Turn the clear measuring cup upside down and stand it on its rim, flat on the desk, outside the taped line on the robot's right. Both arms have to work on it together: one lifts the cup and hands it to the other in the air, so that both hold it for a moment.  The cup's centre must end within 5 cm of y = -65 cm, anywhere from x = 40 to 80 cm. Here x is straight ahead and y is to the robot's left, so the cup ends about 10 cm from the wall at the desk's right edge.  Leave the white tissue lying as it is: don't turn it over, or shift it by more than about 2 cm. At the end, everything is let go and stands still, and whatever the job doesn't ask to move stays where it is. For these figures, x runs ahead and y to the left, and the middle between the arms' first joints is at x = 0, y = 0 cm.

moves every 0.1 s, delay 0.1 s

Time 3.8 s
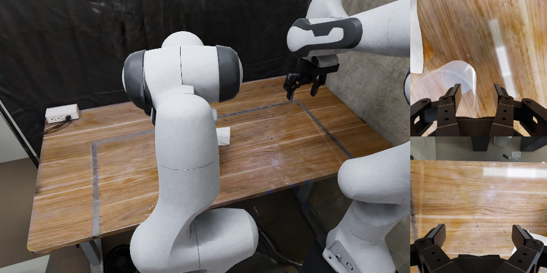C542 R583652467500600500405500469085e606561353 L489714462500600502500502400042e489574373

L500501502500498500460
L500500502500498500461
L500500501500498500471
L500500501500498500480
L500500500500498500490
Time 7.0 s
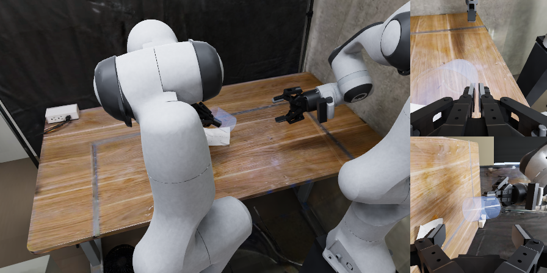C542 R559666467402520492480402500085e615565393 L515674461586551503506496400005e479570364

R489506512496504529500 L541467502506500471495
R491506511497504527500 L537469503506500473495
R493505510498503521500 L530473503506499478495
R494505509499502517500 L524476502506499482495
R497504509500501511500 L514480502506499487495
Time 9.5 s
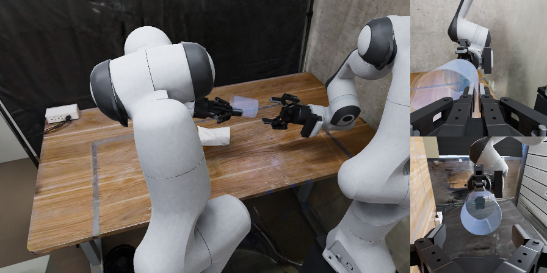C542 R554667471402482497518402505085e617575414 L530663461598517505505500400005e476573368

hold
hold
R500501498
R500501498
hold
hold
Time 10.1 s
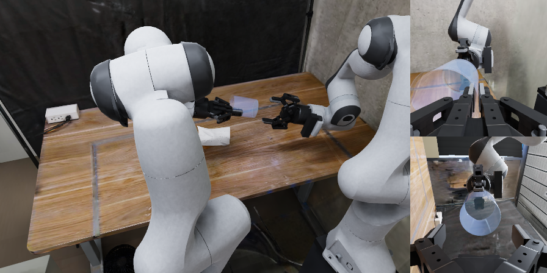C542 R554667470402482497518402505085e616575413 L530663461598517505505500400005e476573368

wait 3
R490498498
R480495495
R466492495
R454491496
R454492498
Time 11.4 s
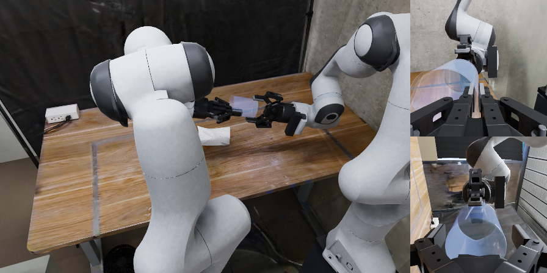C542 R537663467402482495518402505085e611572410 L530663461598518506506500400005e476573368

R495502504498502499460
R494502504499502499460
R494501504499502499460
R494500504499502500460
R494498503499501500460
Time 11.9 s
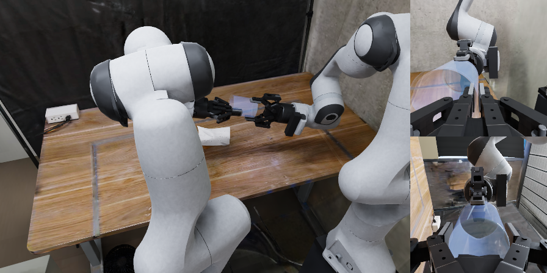C542 R537664467402483497517402505066e611572409 L530663461598518506506500400005e476573368

R495498503500501500460
R496498502500500500460 L502500499
R497498502 L503500498
R498498501 L504501498
R498499501 L504501497
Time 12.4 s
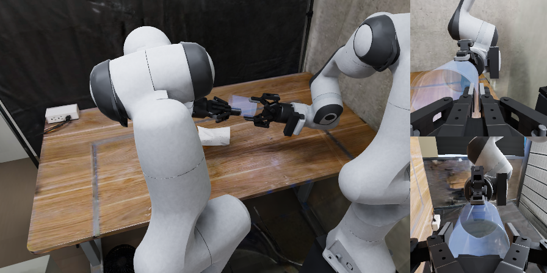C542 R537663468402483498517402506066e611572409 L529662462598518507507500400005e476573368

R498499501 L504501497
R498499501 L504501497
R498499501 L504501497
R498499501 L504501497
R498499500 L504501497
R498499500 L504501497
R498499500 L504501497
R498499500 L504501497
R498499500 L504501497
R498499500 L504501497
R498499500 L504501497
R498499500 L504501497
R498499500 L504501497
R498499500 L504501497
R498499500 L504501497500502499525
R498499500 L504501497500502499525
L504501497500501499523
R502502500 L499501498500500500514
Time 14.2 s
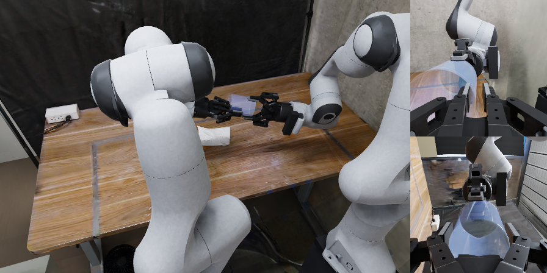C542 R534662468402482497518402506066e610572409 L532663461598517505505499400025e476573368

R506505501 L493500500500499500505
R507506502 L491499501
R507505501 L491499501
R507504501 L494499501
R505504500 L497499500
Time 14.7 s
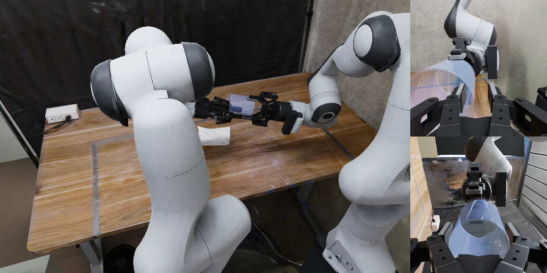C542 R535662469401483498517402506066e610572409 L530663461598517506506499400030e476573368

R503504498
R501503497
R500502497
R514500498 L496498498
R527499500 L491497498
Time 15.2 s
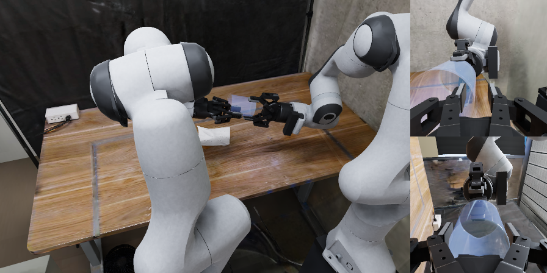C542 R536664468401484497516402507066e611572409 L530663461598517506506499400030e476573368

R549498504503499493490 L483496498
R565497507504498485490 L476494498
R574494511506497477490 L472493499
R575492514506497471490 L471492500
R573491516506497467490 L472492500500501500510
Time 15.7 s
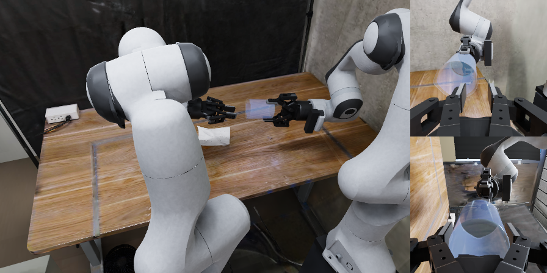C542 R563667471401507492493400501066e617569403 L521662460598517506506500400031e474573367

R570492517506496466490 L474492500500501500510
R569494519506496466490 L482494500500501500521
R570497521506497467490 L489496501500501500515
R570501524506497467490 L495497501499501500527
R570504526506497468490 L499498501499501500518
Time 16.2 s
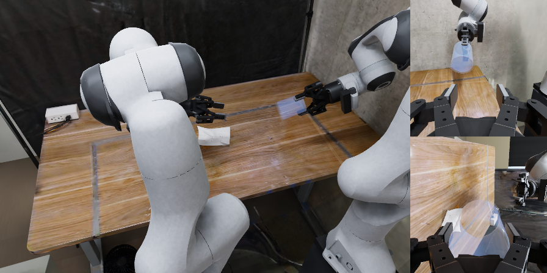C542 R590667477412546489455411491066e619565394 L516661460598517506506501400058e472573366

R569506528506497468490 L499498502499501500526
R568507529506497468490 L499499502499500500517
R567508530506497468490 L499499502499500500516
R565510531506497468490 L499499502499500500509
R563513532506497468490
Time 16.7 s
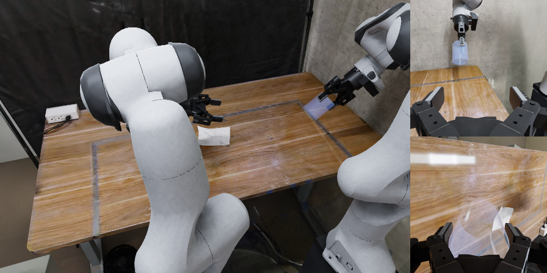C542 R618672486440580490423440480066e620565393 L515660460598517506506500400085e472573366

R561516533506497468490
R558520533506497469490
R555522534507497469490
R550525533507497468490
R547527532507497468490
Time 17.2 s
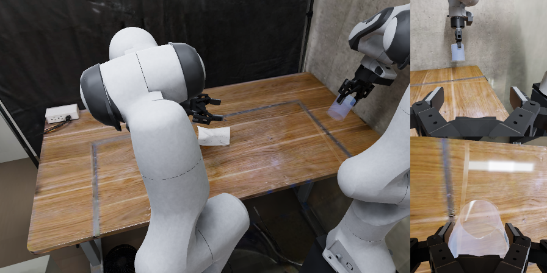C542 R646681497484599496406483470066e621567399 L515660460598517506506500400085e472573366

R546535533505498477490
R547544533504500486490
R544552530503501493490
R542556529502501496490
R531552526
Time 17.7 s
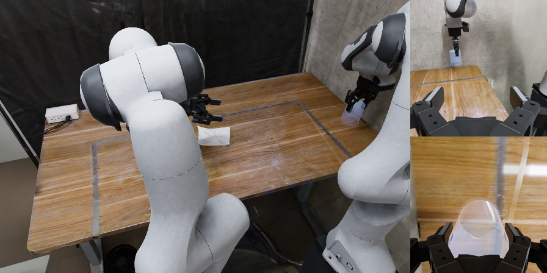C542 R661696504500600498405500469066e622573409 L515660460598517506506500400085e472573367

R520547524
R509537521503500501490
R502529519503500502490
R498521517504500502490
R496515516504500502490
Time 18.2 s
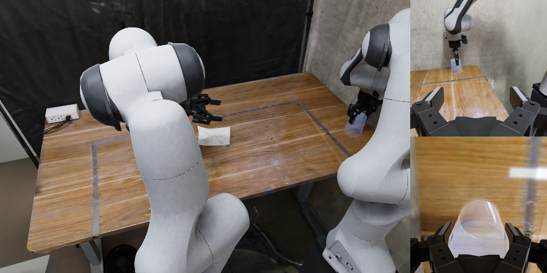C542 R668712507502600496405501469066e625581421 L515660461598517506506500400085e472573367

R496509514504500502490
R495509512504500503490
R495509511504500503490
R494509510504500502490
R494508510504501502490
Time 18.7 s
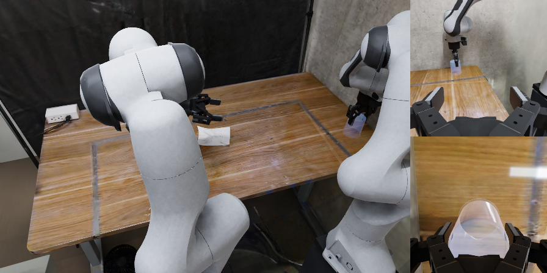C542 R669713507502600497405500468066e625583422 L515660461598517506506500400085e472573367

R494508510503501502490
R494508509503501502490
R494508509503501502490
R494508508
R494508507
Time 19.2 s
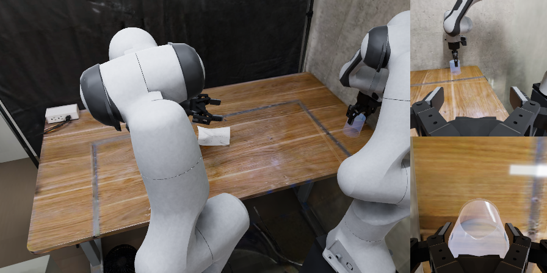C542 R668713508501600498405500469066e625583422 L515660461598517506506500400085e472573367

R495508507
R495508506
R495508506
R495508506
R495508506
R495508506
R495508506
R495508506
R495508506
R497504504
R499501501
R499501501502500501519
R499501501502500501519
R499501501502500501519
R499500502502500501512
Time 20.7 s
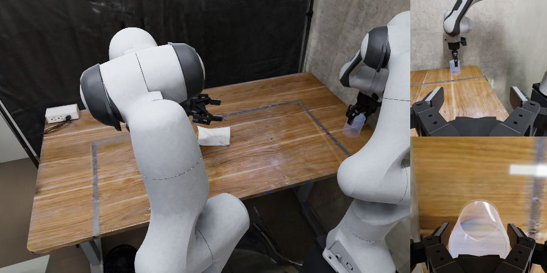C542 R669714508501600498405500469082e625583422 L515660461598517506506500400085e472573367

R498498503
R497496504
R497496503
R497496502
R498496500
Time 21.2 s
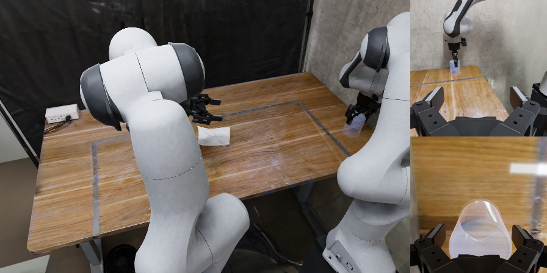C542 R669714509501600499405500469085e625584423 L515660461598517506506500400085e472573367

R498496499
R499497499
R499497498
R499488498
R498479497
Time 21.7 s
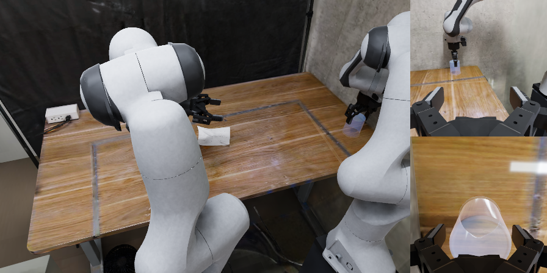C542 R669713509500600500405501469085e625582421 L515660461598517506506500400085e472573367

R497461496
R495446493
R492442490
R491443488497500499500
R489456485496500498500
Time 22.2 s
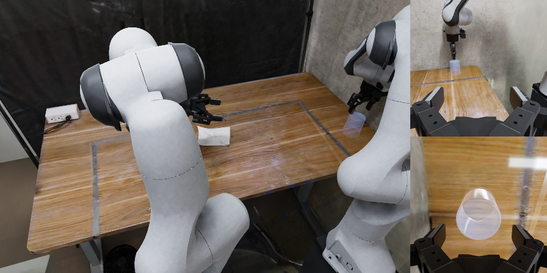C542 R667696511498600504405499468085e624577415 L515660461598517506506500400085e472573367

R486469484496501498500
R489485485495502497500
R494496486495503497500
R499501488495503497500
R502503490495503497500
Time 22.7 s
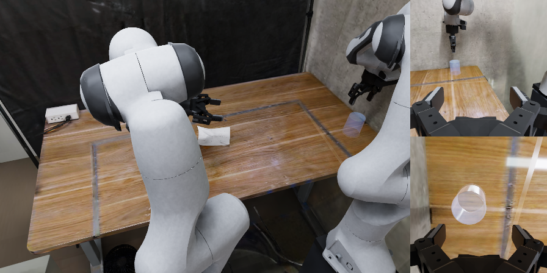C542 R663688509497600504406499467085e623572409 L515660461598517506506500400085e472573367

R503502491495503497500
R503501492495502497500
R501500494496502497500
R500500497498502498500
hold
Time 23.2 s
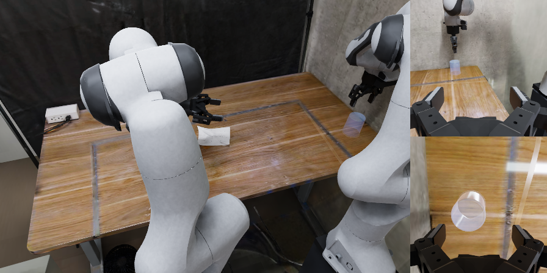C542 R663688507500600500405500469085e622572409 L515660461598517506506500400085e472573367

hold
hold
hold
hold
hold
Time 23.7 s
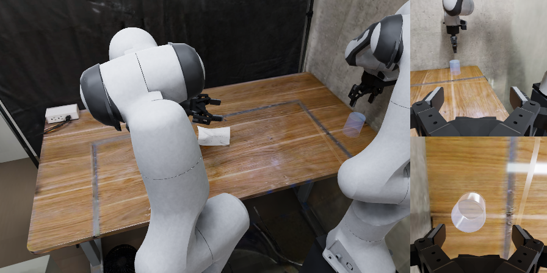C542 R663688507500600500405500470085e622572409 L515660461598517506506500400085e472573367

hold
hold
hold
hold
hold
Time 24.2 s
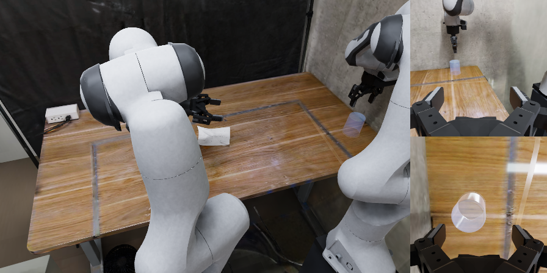C542 R663688507500600500405500470085e622572409 L515660461598517506506500400085e472573367

hold
hold
hold
hold
hold
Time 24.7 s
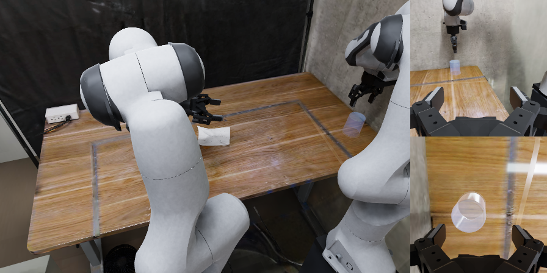C542 R663688507500600500405500470085e622572409 L515660461598517506506500400085e472573367

done
